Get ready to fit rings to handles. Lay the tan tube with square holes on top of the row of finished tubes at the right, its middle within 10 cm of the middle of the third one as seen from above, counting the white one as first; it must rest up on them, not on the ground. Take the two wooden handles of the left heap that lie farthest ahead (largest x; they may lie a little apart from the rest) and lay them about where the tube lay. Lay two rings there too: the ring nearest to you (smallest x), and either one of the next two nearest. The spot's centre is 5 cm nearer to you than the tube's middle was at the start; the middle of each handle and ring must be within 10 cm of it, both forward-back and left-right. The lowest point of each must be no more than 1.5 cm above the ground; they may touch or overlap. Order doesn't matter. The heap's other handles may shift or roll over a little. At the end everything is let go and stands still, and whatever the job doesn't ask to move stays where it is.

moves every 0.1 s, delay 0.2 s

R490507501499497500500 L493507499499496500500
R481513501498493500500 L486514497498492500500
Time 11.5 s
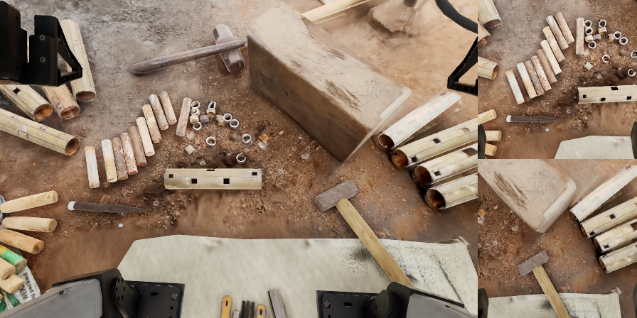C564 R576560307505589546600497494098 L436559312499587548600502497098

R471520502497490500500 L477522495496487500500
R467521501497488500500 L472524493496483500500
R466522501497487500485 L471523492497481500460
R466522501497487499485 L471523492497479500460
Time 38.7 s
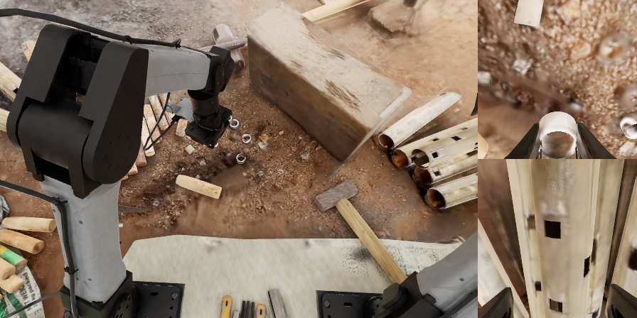C564 R635621330507600502533499406065 L482644332500600497550503587024

R470496483 L513495460501500500490
R469501483499500501485 L512495459
R469503482499501501485 L512496459
R469502482499501501493 L511497459501499500490
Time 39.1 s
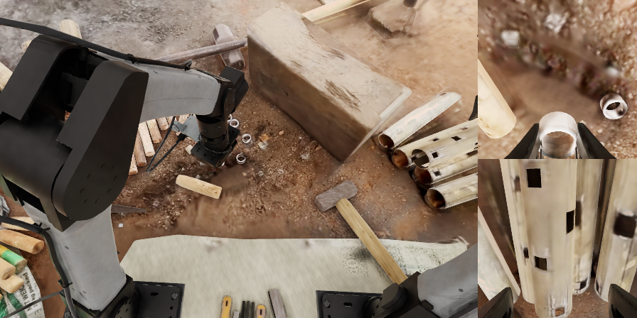C564 R627617324507600502534500406061 L487644319500600497552503585024

R469501482 L511497460
R470502482 L510501459501499500490
R470503481 L511504460
R470504481 L508514465500499500490
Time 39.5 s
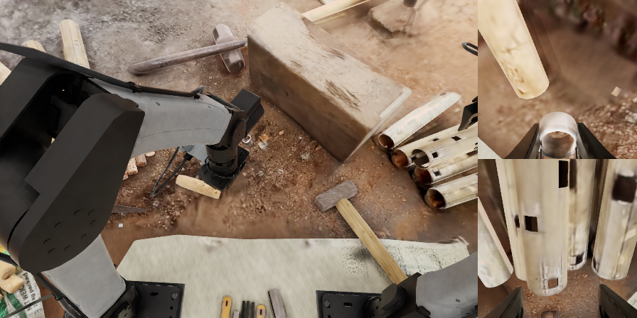C564 R618616319507600502535500406050 L492643305500600498554502584024

R470504481 L505523471
R471504481 L500529480
R471504480 L496534484498498502490
R471504480 L492534487497498504490
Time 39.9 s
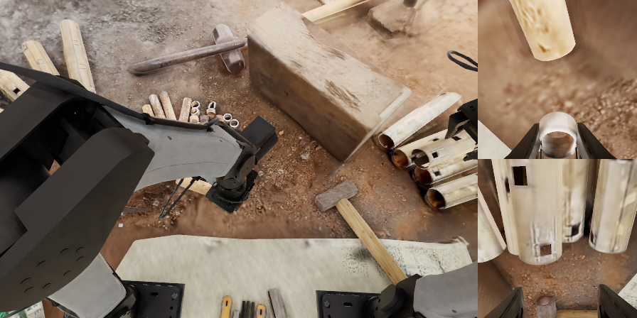C564 R609616314506600502535500406050 L496647297502600501555498584024

R471505480 L490530487496499504490
R471505481498502500500 L491519489497500503490
R472506480498502500500 L492511490497500503490
R472506480498503500500 L493507491498500503490
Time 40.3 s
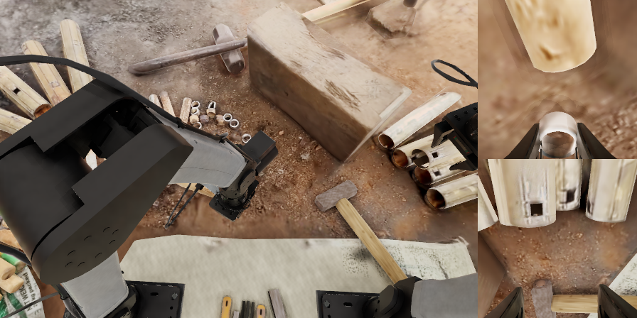C564 R600615309506600503535501406050 L497656295502600500554499584024

R473506480498503500500 L493507491498500502490
R473507481498503500500 L493507491498500502490
R472508481497503500500 L493507491498500503490
R472508481497503500500 L494505493498500502522
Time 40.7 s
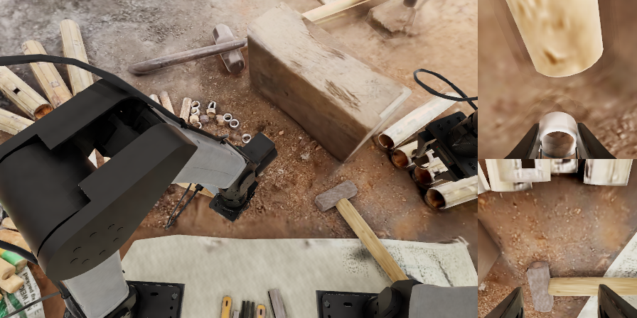C564 R591615304506600503535501406050 L496656295502600500553499584024

R472508482497503499500 L497503496499500502522
R472509482497503499500 L497502498499500501518
R473509482497503499500 L499501499
R473510482497504499500 L502495502
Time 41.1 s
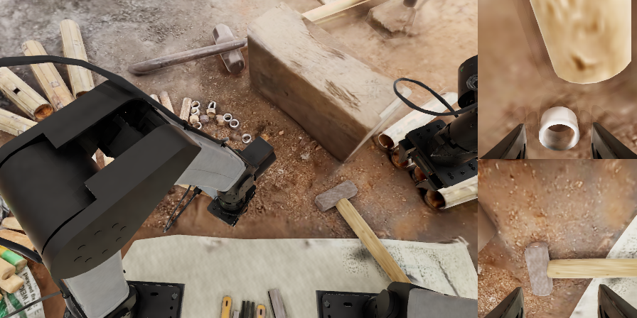C564 R581616300505600504536502407050 L495658293500600499554501584044

R473510483497504499500 L506489505
R473511484496504499500 L509477509
R474512485496504498500 L513466515503499498500
R474513486496505498500 L504461512504498496500
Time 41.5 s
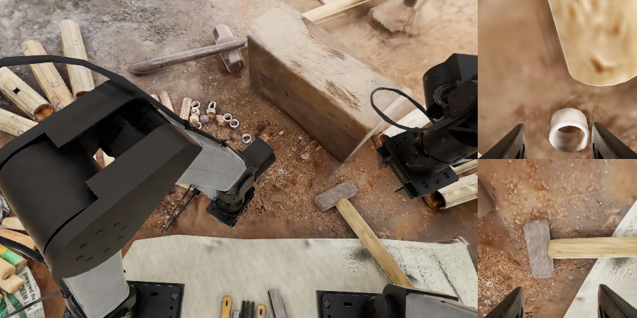C564 R571616298505600504537502407050 L494657292497600496553505584045

R474513487497505498500 L493458510506497495500
R475513489497505498500 L480466505505496495500
R475513490497505498500 L466477499503495497500
R476514492497505498500 L458488497501495499500
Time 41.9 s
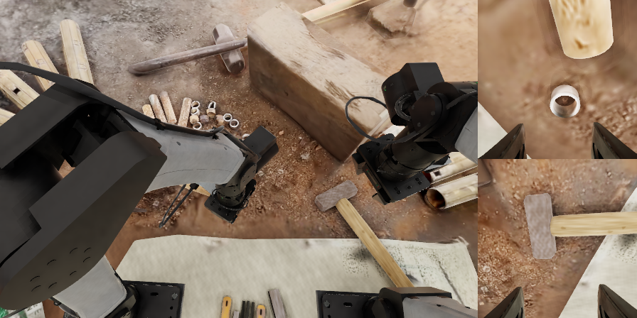C564 R561618296504600503537501407050 L493648293498600497552503585045

R476516493497504497500 L458492498501497499500
R477518494496501497500 L459493500502497499500
R477519495495498497500 L459493500502498499500
R478519497495496497500 L459493501503498499500
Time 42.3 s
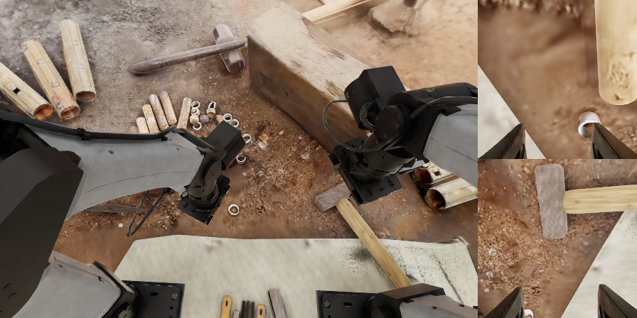C564 R551619296504600505538503407050 L480645291499600497545504589045

R478518500496494497500 L459494502503498499500
R477516504497492498500 L458495502503499499500
R477514507498491498500 L458495502503499499500
R476514509498490499500 L458495501503500499500
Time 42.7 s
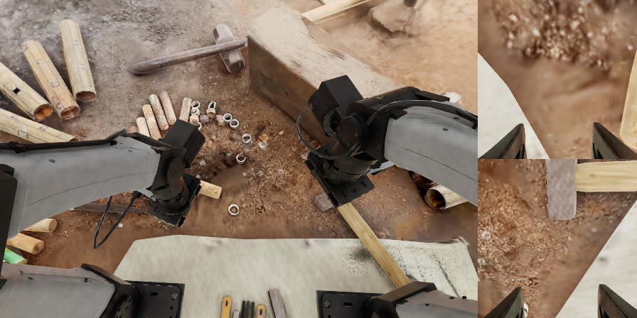C564 R542624296504600502545500411050 L465644290500600496538504592045

R476515509498489499500 L458495501503500499500
R477516510497488499500 L458495500503500500500
R477516510497487499500 L458496500502500500500
R477517512497486499500 L457496500502500500500
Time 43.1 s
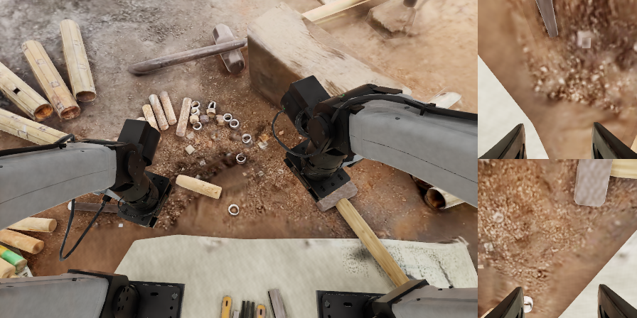C564 R534627300504600503554501416050 L451644289501600497531503595045

R477517512497485499500 L457496499502501500500
R477518513497484500500 L457496499502501501500
R478518513497484500500 L457496500502501501500
R478518513497484500500 L455496501502501501500
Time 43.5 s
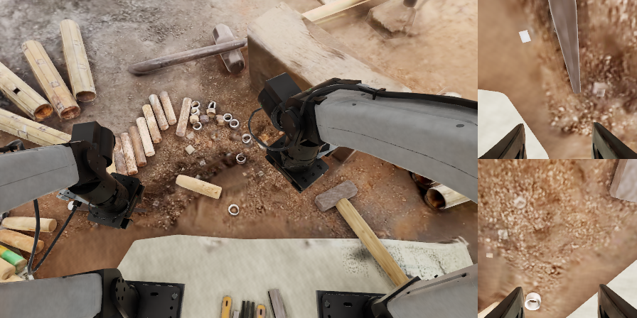C564 R526631306503600503564500423050 L437644288501600497524502597045

R479518513497483499500 L453495504503501501500
R479519514497483499500 L452494506503501502500
R480520514496484499500 L452494506503501502500
R480521515496484499500 L450494506503500502500
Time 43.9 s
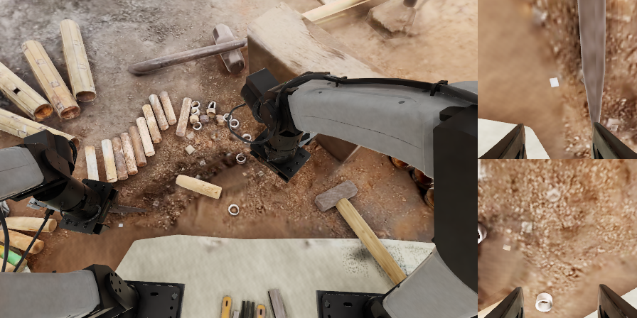C564 R518634312501600503575501434050 L424645286503600496518503598045

R480521514496484499500 L448493505503500502500
R481521513496484499500 L449493504503500502500
R482521512496484499500 L449494504503500503500
R482522512496485498500 L450494502502499502500
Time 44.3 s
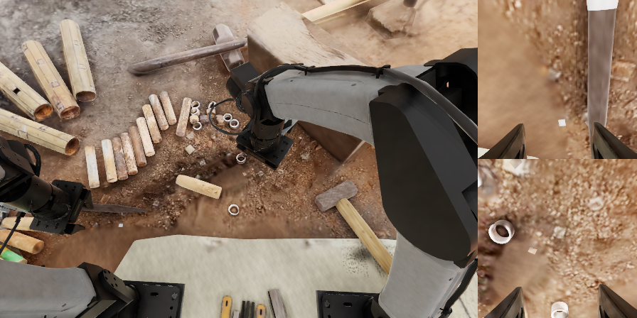C564 R511638320500600503583501445050 L409645286503600497513502599045

R483522510495485498500 L452494501502499502500
R489519503495489498500 L465494502
R491518501496491498500 L469494502501501502500
R492516501496492498500 L470494501501500502500
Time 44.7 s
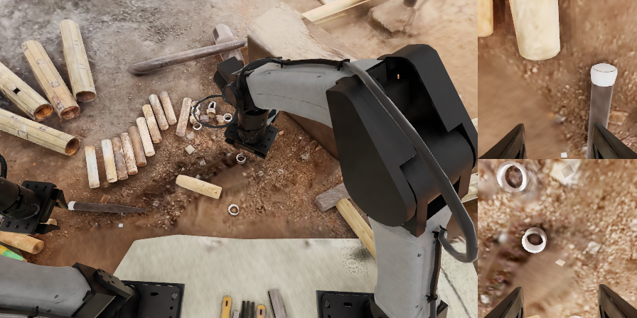C564 R505641327499600503590502456050 L396645286503600499509501600045

R492517501496492498500 L467494501
R494518499495493498500 L472494500
R495517497495494497500 L476494500501500502500
R496516496495496497500 L478494500
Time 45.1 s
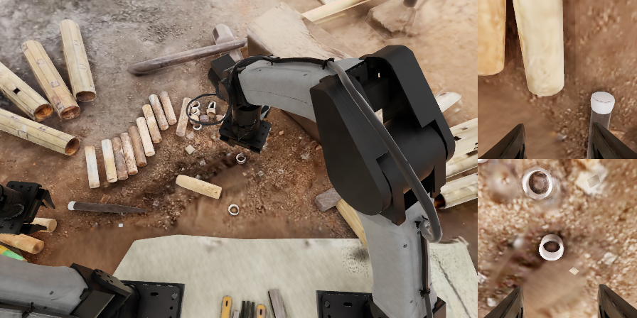C564 R502643330499600503592503462050 L389645286503600499508501600045

R496516496496497498500 L479494500
R497516495496497498500 L480494500
R498516495496497498500 L481494500
R498516495496497498500 L481494500
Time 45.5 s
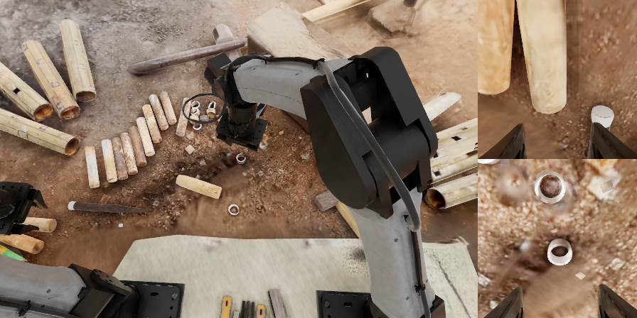C564 R500644332499600502593502464050 L384645286503600499507501600045

R498516495496498497500 L482494500
R499515493496498497500 L485494500
R500515492496498497500 L487494500
R501514491496498497500 L489494500
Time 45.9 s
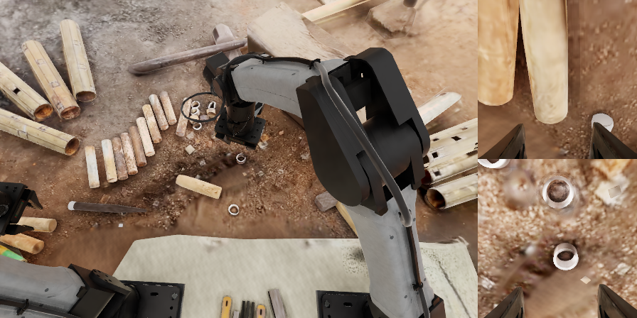C564 R499645333498600503594502465050 L382645286503600499507501600045

R502514492496498497500 L489494500
R502514492496498497500 L489494500
R502514492496498497500 L489494500
R502512493496499498500 L491496501
